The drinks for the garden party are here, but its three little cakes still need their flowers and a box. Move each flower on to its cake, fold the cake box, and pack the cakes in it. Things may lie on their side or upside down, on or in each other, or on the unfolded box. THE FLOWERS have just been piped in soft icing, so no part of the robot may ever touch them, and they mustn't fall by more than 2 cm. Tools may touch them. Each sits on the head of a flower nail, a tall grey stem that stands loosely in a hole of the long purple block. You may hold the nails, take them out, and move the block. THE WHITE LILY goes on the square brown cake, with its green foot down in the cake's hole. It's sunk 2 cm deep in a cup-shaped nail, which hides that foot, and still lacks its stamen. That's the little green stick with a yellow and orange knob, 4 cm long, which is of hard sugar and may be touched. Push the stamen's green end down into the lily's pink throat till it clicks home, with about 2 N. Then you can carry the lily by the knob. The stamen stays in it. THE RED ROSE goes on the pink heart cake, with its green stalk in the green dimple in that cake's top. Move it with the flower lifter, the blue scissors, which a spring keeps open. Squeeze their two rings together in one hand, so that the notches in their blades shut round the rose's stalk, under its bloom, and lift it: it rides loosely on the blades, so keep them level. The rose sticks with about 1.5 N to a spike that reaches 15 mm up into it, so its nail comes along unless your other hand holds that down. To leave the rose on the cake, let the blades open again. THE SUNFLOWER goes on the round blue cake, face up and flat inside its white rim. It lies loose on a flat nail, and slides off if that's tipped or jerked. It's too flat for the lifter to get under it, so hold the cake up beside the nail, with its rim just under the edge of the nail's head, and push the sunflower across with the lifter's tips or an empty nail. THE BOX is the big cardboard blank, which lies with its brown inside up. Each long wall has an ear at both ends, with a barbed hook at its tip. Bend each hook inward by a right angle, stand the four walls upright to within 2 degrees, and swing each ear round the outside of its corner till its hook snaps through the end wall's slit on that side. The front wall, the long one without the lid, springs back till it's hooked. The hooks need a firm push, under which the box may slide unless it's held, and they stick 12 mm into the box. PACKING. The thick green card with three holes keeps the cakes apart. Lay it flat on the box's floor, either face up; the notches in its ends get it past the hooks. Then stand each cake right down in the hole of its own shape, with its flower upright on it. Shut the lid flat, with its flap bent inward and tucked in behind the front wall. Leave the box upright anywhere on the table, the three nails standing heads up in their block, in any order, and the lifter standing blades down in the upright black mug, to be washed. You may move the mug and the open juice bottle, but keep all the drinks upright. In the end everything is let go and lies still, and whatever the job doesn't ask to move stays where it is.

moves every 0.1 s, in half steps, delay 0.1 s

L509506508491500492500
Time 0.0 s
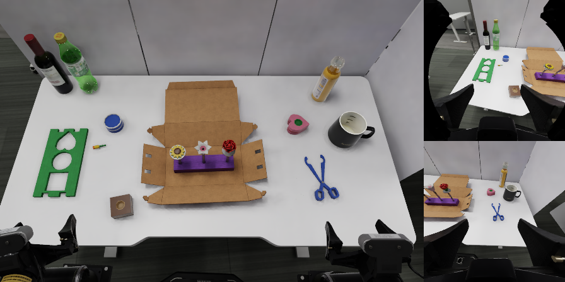C563 R575659277501552585600495502100 L414657281486553584598496519099

L517514517484498485500
L527522527473498476495
L533522532468496469495
L538520536466496465494
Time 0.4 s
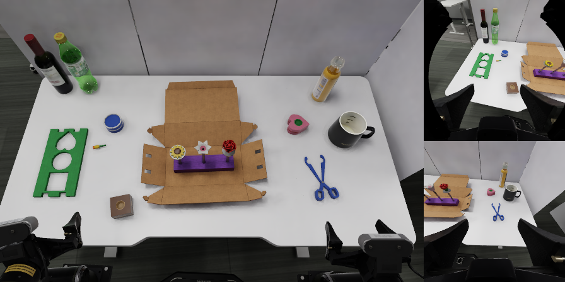C563 R575659277501552585600495502100 L417661284491565575597490521095

L540520537468494464500
L537518537469492465495
L535518536471490469500
L534516535474490472500
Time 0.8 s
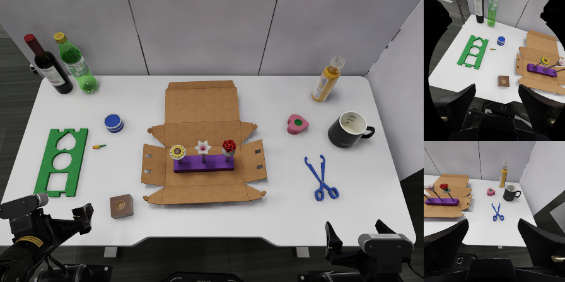C563 R575659277501552585600495502100 L423665289502579561593477527090

L534516535473488473500
L532518536472484475494
L536520539468484472494
L538518536473484470495
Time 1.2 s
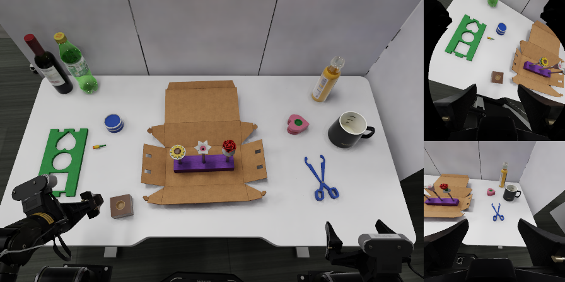C563 R575659277501552585600495502100 L428668294510588546587470539085

L535516533476486473500
L535518536476484473495
L538520538471482472500
L539522541471478472495
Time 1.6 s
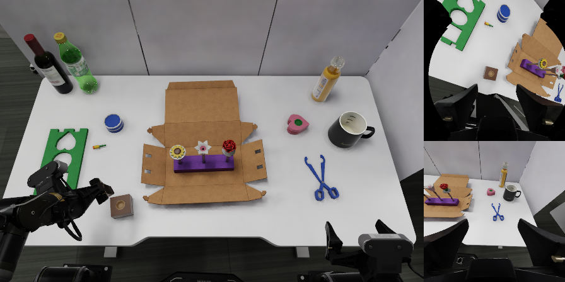C563 R575659277501552585600495502100 L434672299520592533580465549080

L539522541471476472500
L537520540474476474500
L537520537476478476500
L540522540475476477494
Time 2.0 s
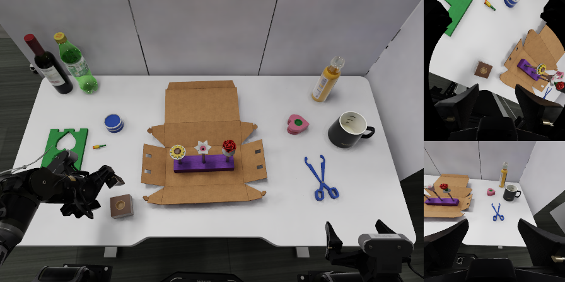C563 R575659277501552585600495502100 L439676305529593521568464564077

L545524543472474475494
L541522541473474476494
L540520537478478480500
L541522538476476478495
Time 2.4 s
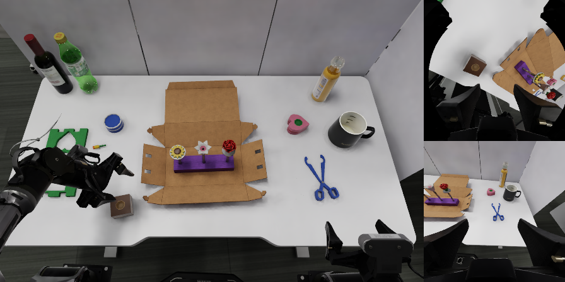C563 R575659277501552585600495502100 L444681311538592511554468578070

L547526543473472479500
L546524542473472479500
L543522539477474481500
L543524539477474481500
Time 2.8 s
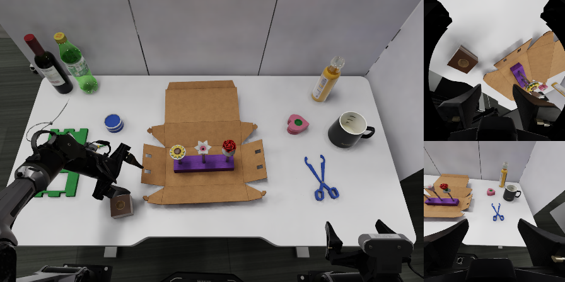C563 R575659277501552585600495502100 L450685317546589504539475588067

L546526542477472481500
L549526542477472481495
L547524540477472481495
L544524541478472482500
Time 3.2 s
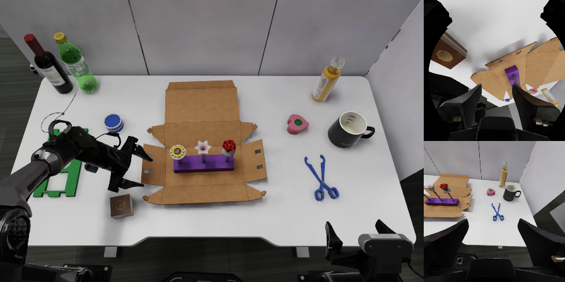C563 R575659277501552585600495502100 L456690324554584502524483596063

L546526539477472484500
L546524539477472484500
L541522535478476485500
L535518530483478486500
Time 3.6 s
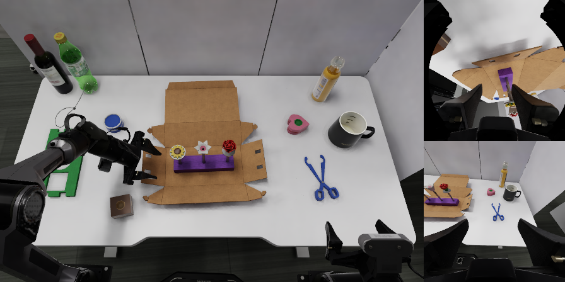C563 R575659277501552585600495502100 L462694330560580500508494599062

L530514524486482489500
L522510518491488492500
L520508513492490494500
L518508512491492495500
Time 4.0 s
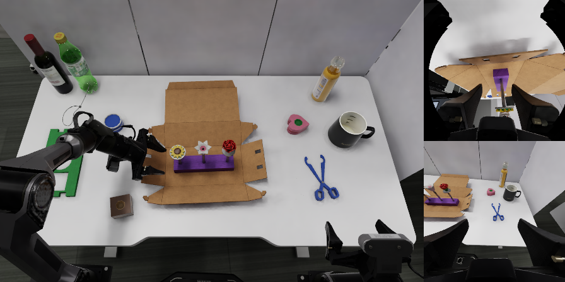C563 R575659277501552585600495502100 L465696333563578501501499600062

L518508512491492495500
L520508513492490494500
L518508512492490494500
L517508511492492494500
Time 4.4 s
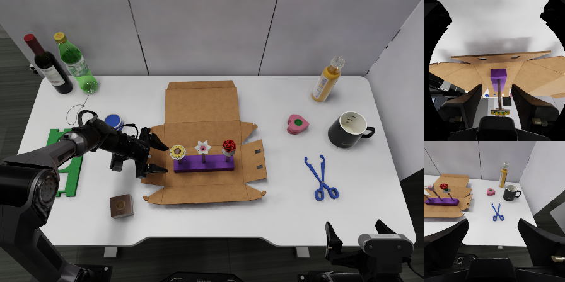C563 R575659277501552585600495502100 L467698335564577501496502600062

L514504508494494495500
L510502503
L510500500
L508500499
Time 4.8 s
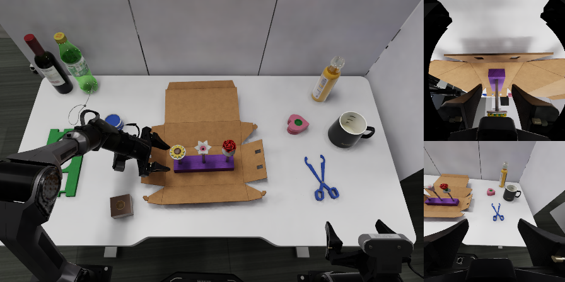C563 R575659277501552585600495502100 L467698336565576501494504600062

L508502499
L507502501
L507502501
L507502501
L507500501
L507500501
L506500499
L506500499
L506500499
L504500498
L504500498
hold
L511514499
L518526499
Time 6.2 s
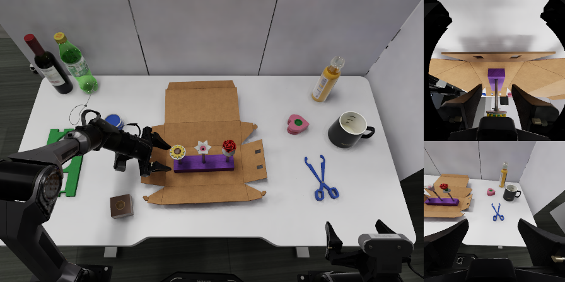C563 R575659277501552585600495502100 L468699336566575501493505600062

L526540500
L530548501
L528548500
L527546498
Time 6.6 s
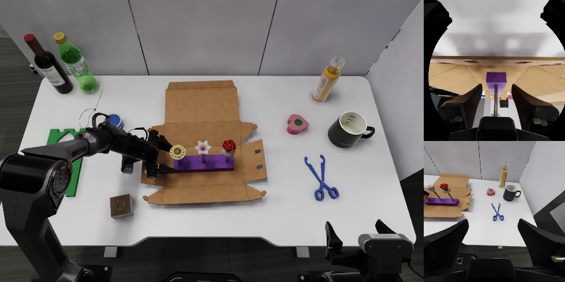C563 R575660277501552585600495502100 L473706337566575501493506600062

L517530498
L507516498
L501506498
hold
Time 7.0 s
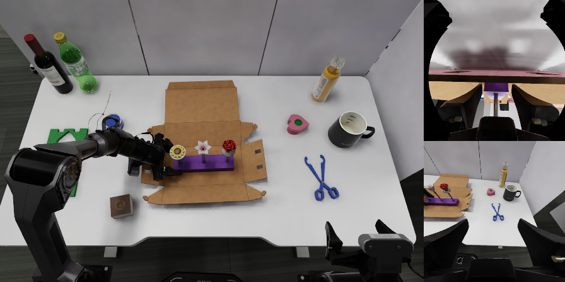C563 R575660277501552585600495502100 L475709337566575501492506600062

L500502497
L500502497502502501495
L500502497502502501495
L500502497502502501491
L500502497500502500491
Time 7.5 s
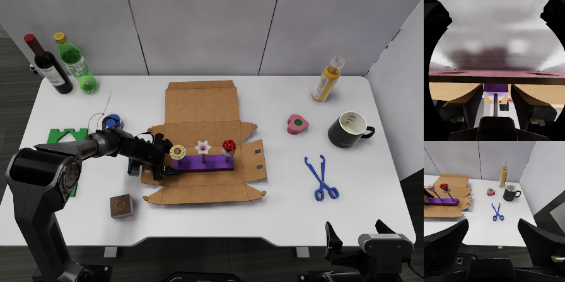C563 R575660277501552585600495502100 L475709337566575501492505600055

L500502497500502500491
L499502494500502500491
L500502497500502500491
L500502497502502501491
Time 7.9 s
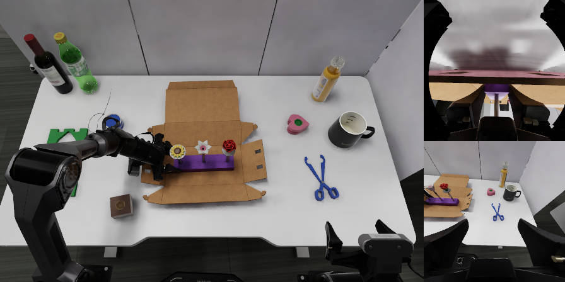C563 R575660277501552585600495502100 L475709337566575501492505600046

L500502497500502500495
L500502497500502500495
L498486496500502500495
L498472496502502501506
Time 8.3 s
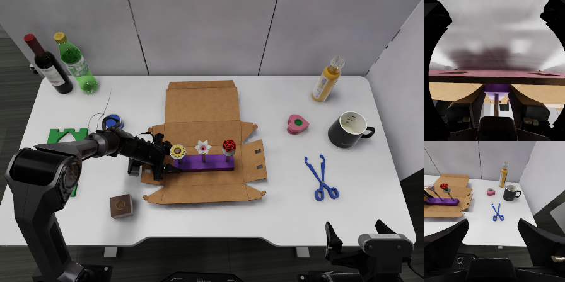C563 R575660277501552585600495502100 L475709337566575501492505600046

L498458496
L501446496
L504452498
L507460498502504494500
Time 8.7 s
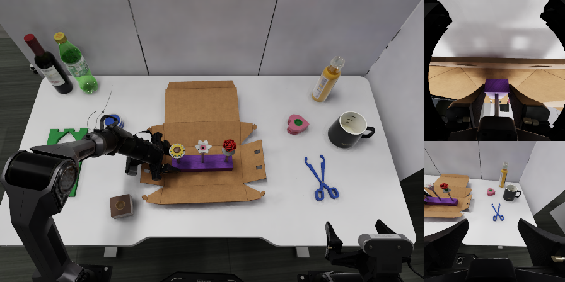C563 R575660277501552585600495502100 L474706336563577501492506600046

L508468499502504494500
L508470499502504494500
L507472501502504494500
L507472501502504494500
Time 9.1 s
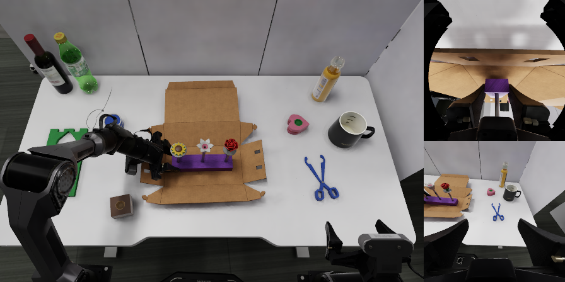C563 R575660277501552585600495502100 L474706336563577500492506600046

L507472501502504494500
L507472501502502494500
L507472501502502494500
L508472499502502494500
L508474499502502494500
L507474501502502494500
L507472501502502494500
L508472499502502494500
L508474499502502494500
L507472501502502494500
L508472499502502494500
L507474501502502494500
L507472501502502494500
L508474499502502494500
L508472499502502494500
L507474501502502494500
L507472501502502494500
L508474499502502494500
L508474499502502494500
L507474501502502494490
L507472501502502494490
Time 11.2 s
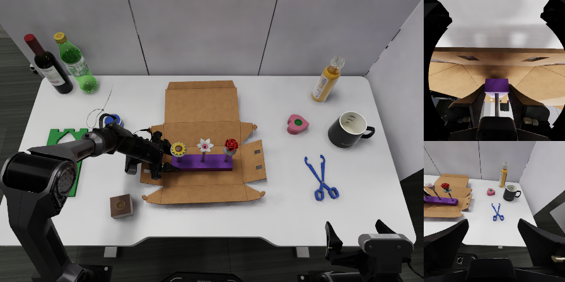C563 R575660277501552585600495502100 L474706336563577500492506600046

L507472501502502494490
L507474501502502494490
L507474501502502494490
L508472499502502494490
L507472501502502494490
L508470499503502493490
L508468499503502490490
L510464500504504488490
L510460500503504487490
L511456499503504484490
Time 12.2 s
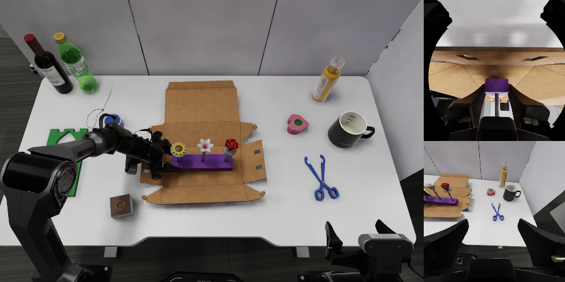C563 R575660277501552585600495502100 L474705336564577500493506600046

L511454499504502483490
L512454502504502483490
L510458500504502485490
L508462499503502487490
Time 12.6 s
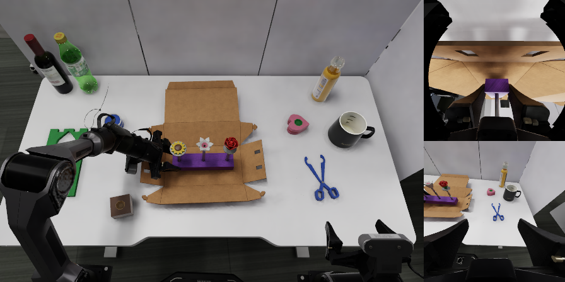C563 R575660277501552585600495502100 L475704336567574500493506600046

L508464499503502490490
L508464499503502490490
L508464499503502490490
L508464499503502490490
L508464499502502491490
L508466499502502491490
L508464499503502490490
L511440499503502487490
L516416500504504485490
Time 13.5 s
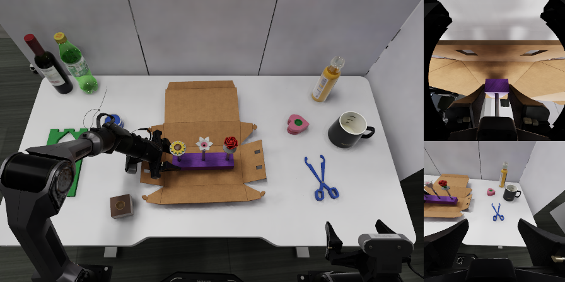C563 R575660277501552585600495502100 L475703337567574500494505600046

L513392500504502485490
L505378504504502488490
L479392519505494491490
L455410533503486493490
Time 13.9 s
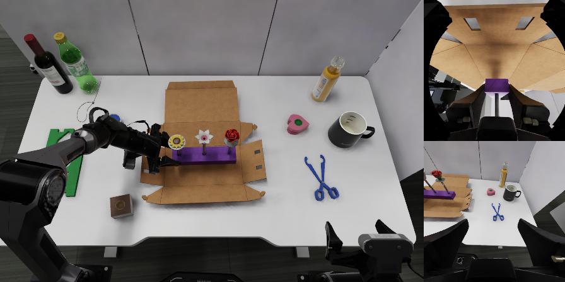C563 R575660277501552585600495502100 L475690337570572501493505600046

L454434532502486494490
L446450539502484494490
L441458542505482494490
L449462538505486494490
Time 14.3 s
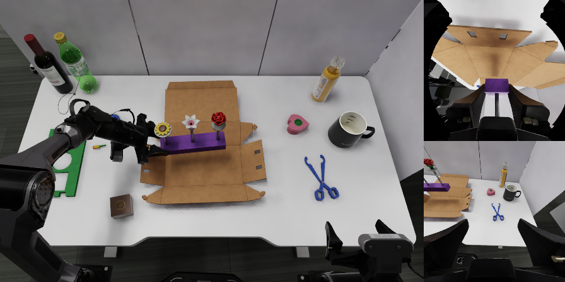C563 R575660277501552585600495502100 L465687343569572508483505598046

L443464542505484494490
L441466545505482494490
L449470538502484494490
L443474542502482494490
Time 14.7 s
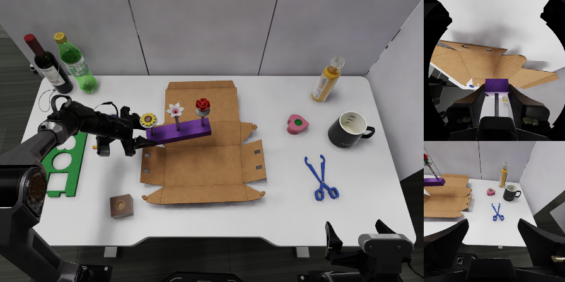C563 R575660277501552585600495502100 L455685350567572516473504596046

L441476545502482494490
L447476540502484494490
L443476542504482495490
L440476546505482494490
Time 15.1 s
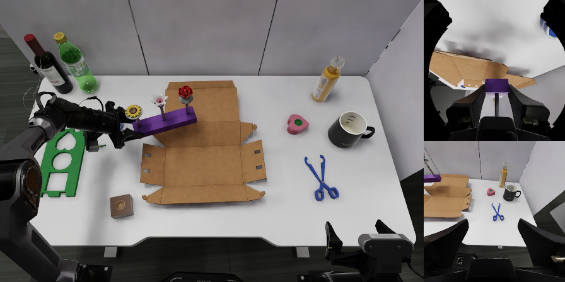C563 R575660277501552585600495502100 L445686356565572522464504593046

L446476541505484494490
L442478543505482494490
L440478546505480494490
L448478543505484494490
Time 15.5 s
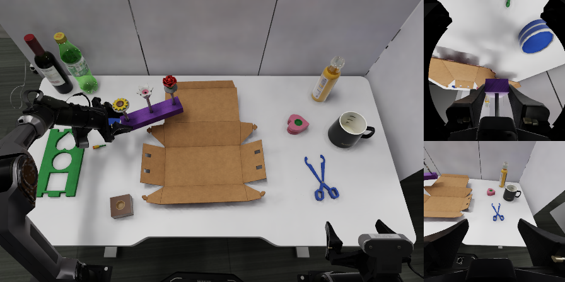C563 R575660277501552585600495502100 L435688363563572529454504589046

L442478546505482494490
L437480550505480497490
L445478543505482497490
L440482546505480497490
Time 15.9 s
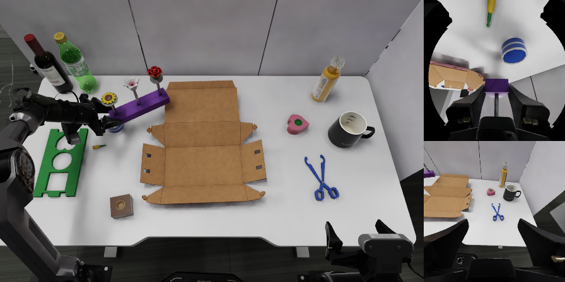C563 R575660277501552585600495502100 L425689369560572534446505584046

L434484550508478496490
L441484548508482496490
L437484550507480498490
L433482554508478496490
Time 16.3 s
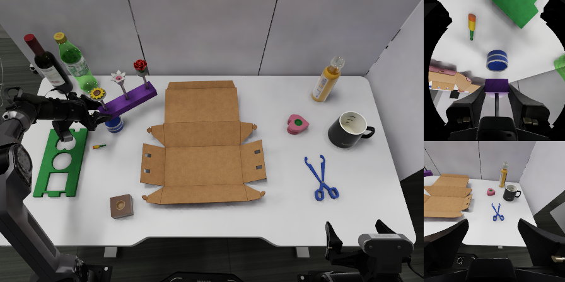C563 R575660277501552585600495502100 L415693375556573539438505578046

L441478548510480498490
L444492545508482499490
L447504544508482499490
L460512537510486498490
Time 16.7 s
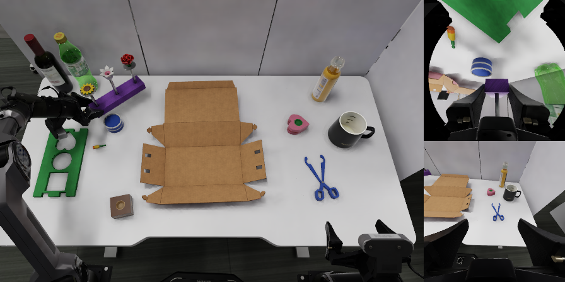C563 R575660277501552585600495502100 L407697380552573544431505572046

L472516529510490498490
L484512523510494498490
L491508521511498499490
L493490518511498499490
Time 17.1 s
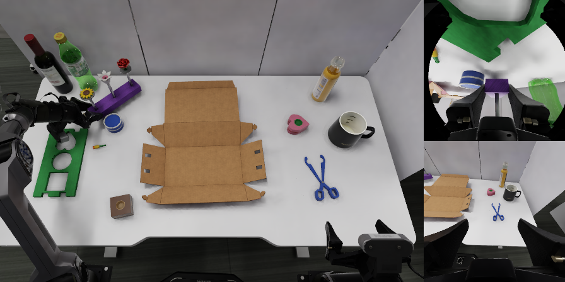C563 R575660277501552585600495502100 L404706382551573546428506569046

L495488516511498499490
L496486515510498498490
L497486513510500498490
L498488509508500496490
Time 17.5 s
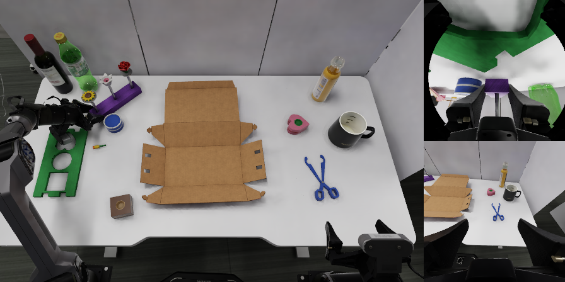C563 R575660277501552585600495502100 L403709383550573547428505569046

L498488506507500498490
L496492505504498498490
L496496502
L496502499501498498490
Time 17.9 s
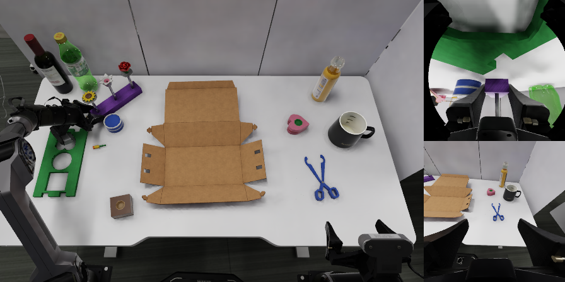C563 R575660277501552585600495502100 L404710383551572547428505570046

L496504499
L496502499
L496502499
L496502499500498500516
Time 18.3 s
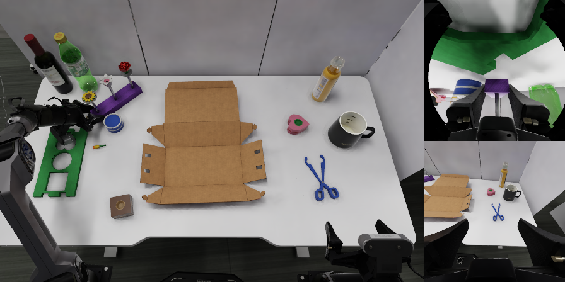C563 R575660277501552585600495502100 L404710383551572547428504570046

L496502499500498500516
L496502499500498500512
L497504497
L497502497
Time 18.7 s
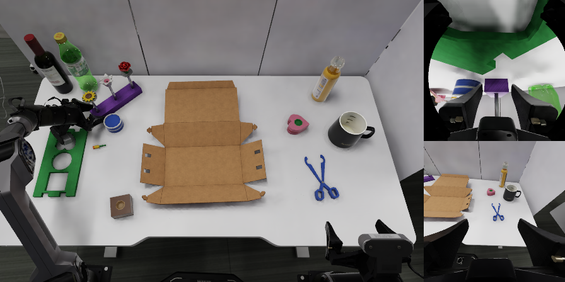C563 R575660277501552585600495502100 L403710383551572548428504569061

L497502497
L497504497
L497502497
L497502497
L497502497
L497502497
L497502497
L497502497
L497502497
L497502497
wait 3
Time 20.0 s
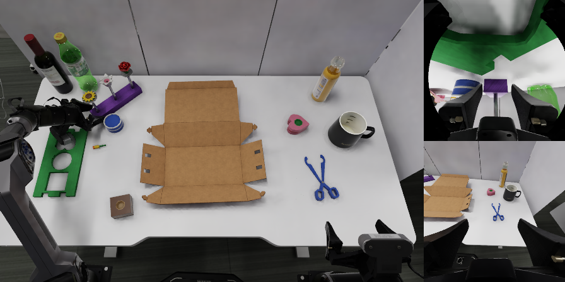C563 R575660277501552585600495502100 L403710383550572548428504569061

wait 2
R494510508489496501491 L493490487
R485520516479492504491 L483478473
R478528524471490505482 L474460456
R474530526467490507486 L470442445503506503500
R477522525472490506493 L474442449503508503500
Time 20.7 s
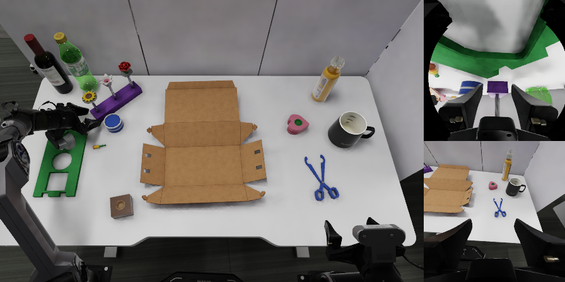C563 R574664279497565576600497506079 L399707377550572548427505568061

R477516525476492504492 L492452443505522509496
R477512525476492504492 L510460436506534515500
R478518531470494502483 L527470437508544519494
R470524535466494501487 L534478442509548520500
